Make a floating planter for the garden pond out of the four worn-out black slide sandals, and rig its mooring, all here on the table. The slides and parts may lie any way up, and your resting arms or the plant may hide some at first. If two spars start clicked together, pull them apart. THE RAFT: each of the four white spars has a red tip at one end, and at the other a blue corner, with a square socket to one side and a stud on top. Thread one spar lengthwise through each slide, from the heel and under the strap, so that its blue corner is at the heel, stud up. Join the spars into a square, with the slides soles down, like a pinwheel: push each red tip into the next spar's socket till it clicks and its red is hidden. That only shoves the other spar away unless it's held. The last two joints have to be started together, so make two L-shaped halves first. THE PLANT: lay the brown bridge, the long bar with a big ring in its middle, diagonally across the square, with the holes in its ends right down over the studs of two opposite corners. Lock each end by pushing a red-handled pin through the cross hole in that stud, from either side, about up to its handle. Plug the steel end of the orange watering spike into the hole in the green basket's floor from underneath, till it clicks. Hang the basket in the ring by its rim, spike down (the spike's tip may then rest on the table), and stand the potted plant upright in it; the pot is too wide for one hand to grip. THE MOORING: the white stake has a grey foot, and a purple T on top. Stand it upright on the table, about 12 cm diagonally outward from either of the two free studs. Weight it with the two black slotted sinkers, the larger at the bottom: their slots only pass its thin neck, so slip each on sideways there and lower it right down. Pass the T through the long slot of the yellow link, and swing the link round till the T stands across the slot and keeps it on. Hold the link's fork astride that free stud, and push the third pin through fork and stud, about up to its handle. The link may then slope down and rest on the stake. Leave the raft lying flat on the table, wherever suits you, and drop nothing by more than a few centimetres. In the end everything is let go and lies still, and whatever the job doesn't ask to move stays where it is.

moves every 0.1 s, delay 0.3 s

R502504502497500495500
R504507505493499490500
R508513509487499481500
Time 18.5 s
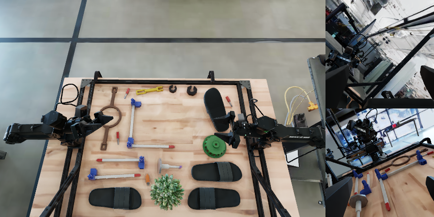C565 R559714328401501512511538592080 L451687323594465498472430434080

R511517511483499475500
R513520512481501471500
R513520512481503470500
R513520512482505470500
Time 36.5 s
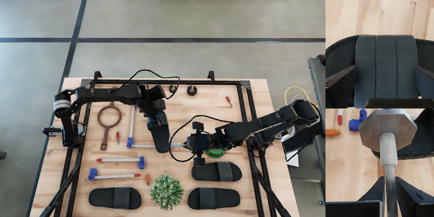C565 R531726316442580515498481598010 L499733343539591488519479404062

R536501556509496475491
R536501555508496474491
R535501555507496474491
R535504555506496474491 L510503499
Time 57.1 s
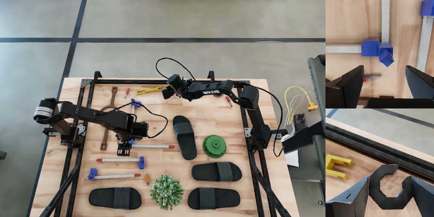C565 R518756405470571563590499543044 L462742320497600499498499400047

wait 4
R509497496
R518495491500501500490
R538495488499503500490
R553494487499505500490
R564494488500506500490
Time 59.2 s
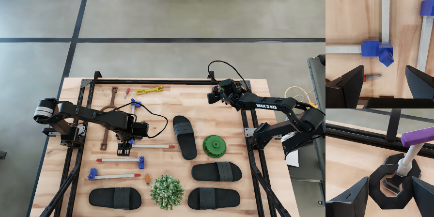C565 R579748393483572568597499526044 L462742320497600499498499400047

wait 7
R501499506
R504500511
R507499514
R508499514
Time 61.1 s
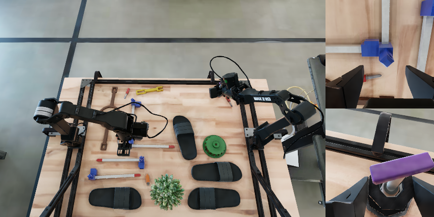C565 R583753402482572567597499526044 L462742320497600499498499400047

R500506500
R500502500
hold
hold
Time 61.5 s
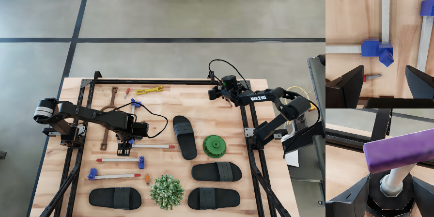C565 R583757402482572568597499526044 L462742320497600499498499400047

R500500500500500500516
R501501500500500500516
R500500500500500500514
hold
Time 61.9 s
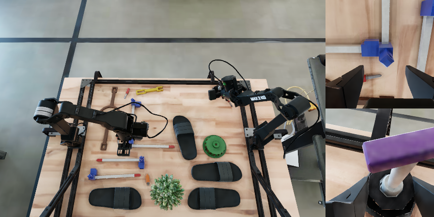C565 R583757402482572568597499526044 L462742320497600499498499400047

hold
hold
hold
R501490500
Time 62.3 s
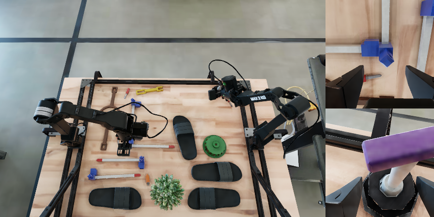C565 R583757402482572568597499526058 L462742320497600499498499400047

R501479500
R499475495499499499521
R497477492499498498521
R492487474497494493513
R488495459495490489500
R483500444493486485500
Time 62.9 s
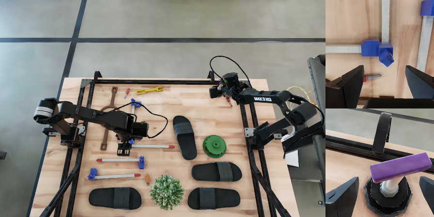C565 R582749400482573566596498528077 L462742320497600499498499400047

R481500437492484484500
R480499434491483485500
R481499435491482486500
R480499435491481486500
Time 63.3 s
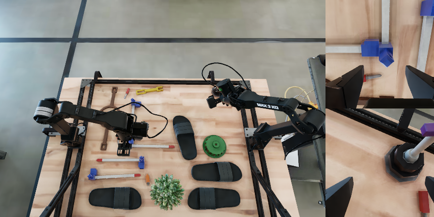C565 R575747377486582555586482548078 L462742320497600499498499400047

R480499435490481487500
R480498435490481488500
R480499434490480489500
R480499434490479490500
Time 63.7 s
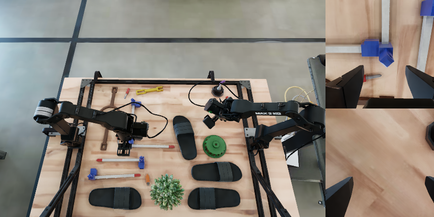C565 R567746351490591541566476571078 L462742320497600499498499400047

R481499434490479490500
R481498434489479491500
R481498434489479492500
R481498435489479493500
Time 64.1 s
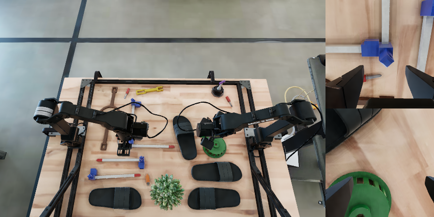C565 R560746328494596527543478588078 L462742320497600499498499400047

R481498435489478494500
R483498443490481496500
R485498451491484497500
R489499466494489498500
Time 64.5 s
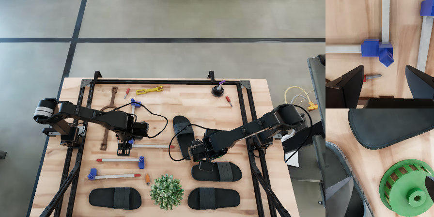C565 R552745299498600509510491599078 L462742320497600499498499400047

R493499477496492498500
R498500490498496499500
R499500497
hold
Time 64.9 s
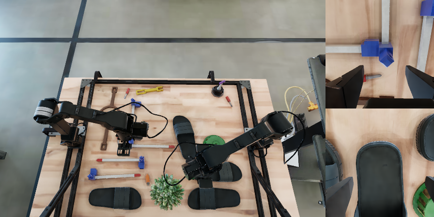C565 R548745287501600501497499600078 L462742320497600499498499400047

hold
hold
hold
R500512499
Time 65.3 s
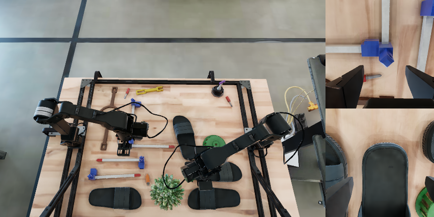C565 R547745287501600501495499600078 L462742320497600499498499400047

R502524499
R502533499500501500500
R502534500
R501526500
R500519500
R500509500500501500460
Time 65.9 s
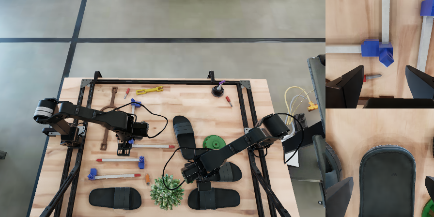C565 R548757286500600501496499600078 L462742320497600499498499400047

R500504500500501500460
R500501500500500500460
R500500500500500500460
R501500501500500500460
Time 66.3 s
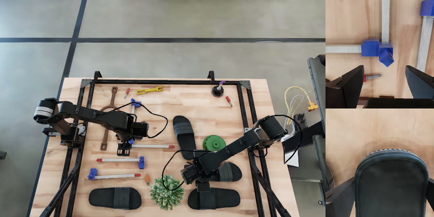C565 R548761286500600501497499600069 L462742320497600499498499400047

R501492501
R501483501
R500480499
R500483500
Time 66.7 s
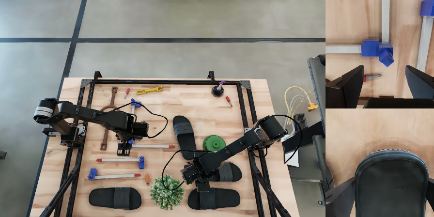C565 R548760286500600500497500600069 L462742320497600499498499400047

R500491500
R500497500
hold
hold
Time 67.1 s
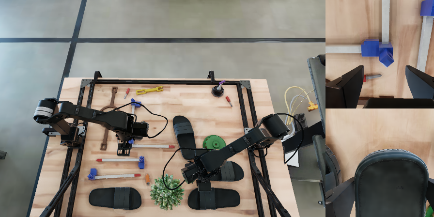C565 R548753286500600501497499600069 L462742320497600499498499400047

hold
R499493508500507499490
R498485515500513499490
R496472527499524500490
R494463535499531500490
R493460540499537500490
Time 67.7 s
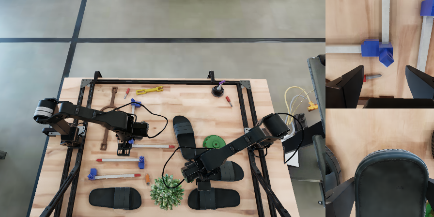C565 R548751289501600501505499600069 L462742320497600499498499400047

R494461541500537500490
R494468541500538500490
R493475541500538500490
R493485541499537500490
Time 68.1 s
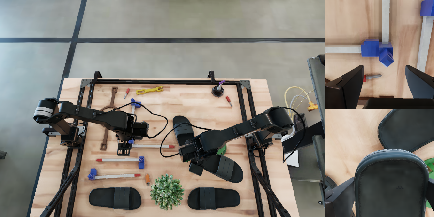C565 R545734306501600500555499583069 L462742320497600499498499400047

R493492542499537500490
R492497541499538500490
R493499541500538500490
R493499541500537500490
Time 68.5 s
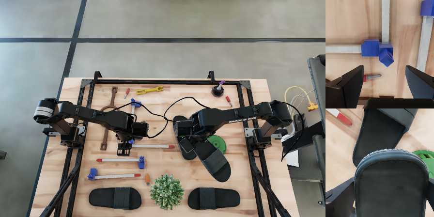C565 R542729322501600500590499544069 L462742320497600499498499400046

R492499541499538500490
R492499541499537500490
R493500541499538501490
R493504541500538501490
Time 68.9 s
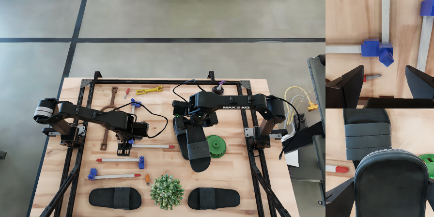C565 R539728338501600500600499493069 L462742320497600499498499400046

R493508541500537500490
R492518541499537500490
R492525541499537501490
R492535541499538500490
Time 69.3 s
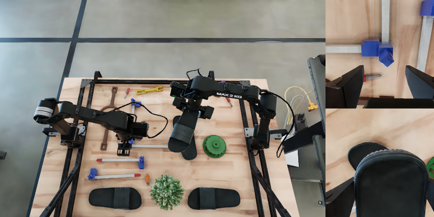C565 R536730352501600500586500449069 L462742320497600499498499400046

R491540541500538500490
R493541539500535500490
R493539536499533501490
R495532525500521501490
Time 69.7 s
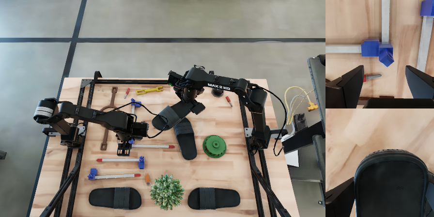C565 R533745371501600500544499410069 L462742320497600499498499400046

R496528512500511501490
R498520503500503500490
R500514501
R500506501
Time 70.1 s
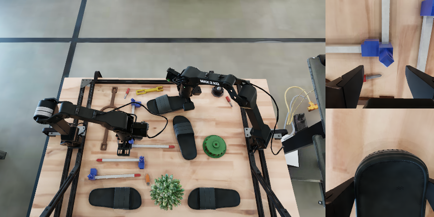C565 R532757379501600500520500402069 L462742320497600499498499400046

R501503500
hold
hold
hold
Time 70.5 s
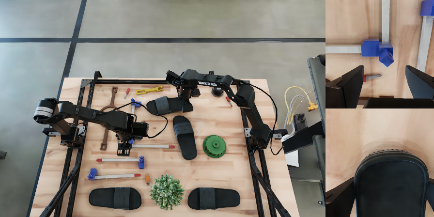C565 R531760379500600500518500402069 L462742320497600499498499400046

R500501500500500500514
R500501500500500500511
R500501500500500500510
hold
hold
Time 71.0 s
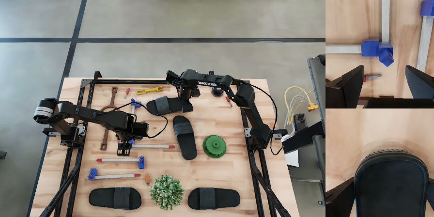C565 R531761379500600500518500402077 L462742320497600499498499400046

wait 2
R501489499
R501479499
R497472500500496501467
R494472500500492503467
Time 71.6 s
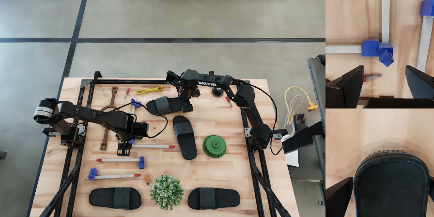C565 R531760379500600500518500402079 L462742320497600499498499400046

R488478500501482506478
R483485499502474508495
R478487500504468509500
R476487500505466510500
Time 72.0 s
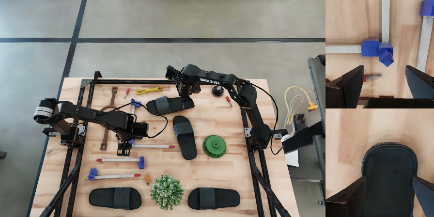C565 R529750379497600500529501404047 L462742320497600499498499400046

R476486500507466511500
R476486499508466511500
R476487500509466510500
R476487499510466510500
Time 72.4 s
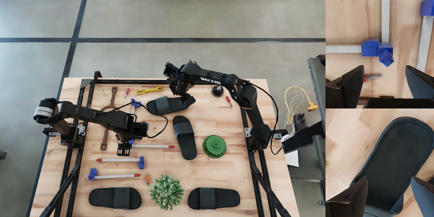C565 R519745379481598501572514432046 L462742320497600499498499400046

R476489499512467510500
R476491499513467510500
R475493500514468511500
R476495499514468511500
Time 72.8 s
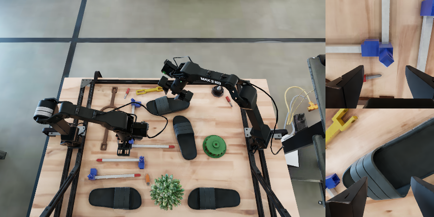C565 R511741379469595501590530469046 L462742320497600499498499400046

R476498499516469510500
R477500500517470509500
R476501499519470510500
R476502499520471510500
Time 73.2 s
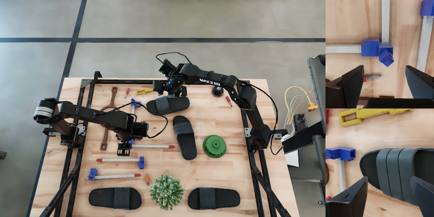C565 R502740379454589501588545517046 L462742320497600499498499400046

R476505500521472510500
R476507499522472510500
R477508500522474510500
R476508499523474510500
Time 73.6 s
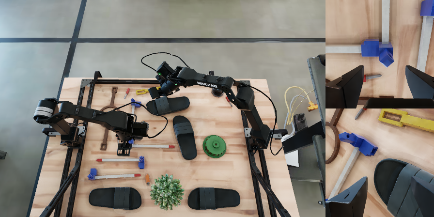C565 R492741379442581502565545562046 L462742320497600499498499400046

R476508499525475510500
R477509499526476510500
R480508499523481508500
R482505500520484507500
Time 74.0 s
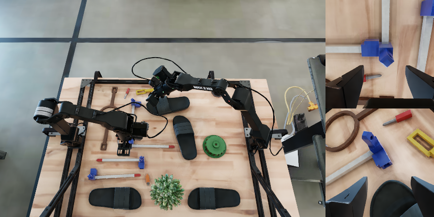C565 R483745379430571502530527591046 L462742320497600499498499400046

R487503501514489505500
R491502500510492504500
R496500500505496502500
hold
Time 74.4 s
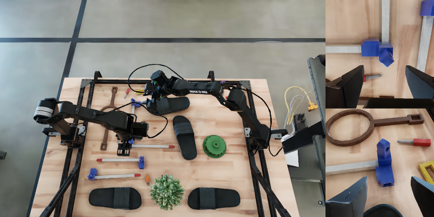C565 R475748379423563502504501600046 L462742320497600499498499400046

hold
hold
hold
hold
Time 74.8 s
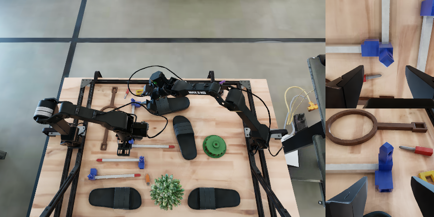C565 R474749379422562502501498600046 L462742320497600499498499400046

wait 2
R493504500 L501512500
R486509499 L501524499500499500500
R479514499 L500532498
R475518500 L500533498499499500500
R478515500 L500526499
R483512500 L501518500
